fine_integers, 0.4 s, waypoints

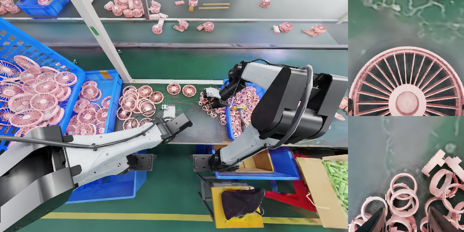R 312 -217 41, -11 39 -91, 99 4 -10, 38. L 216 24 24, 54 3 -84, 3 -100 -2, 88. Camera 50 -5 554, 35 0 -94, 1 -100 0
31206,-21687,4063,-19399,-19725,-2926,3796,21595,2404,2385,-29875,-428,-8755,8839

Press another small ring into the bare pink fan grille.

30933,-21290,3000,-19311,-19572,-2934,3850,21647,2177,1745,-29904,-509,-8745,4792
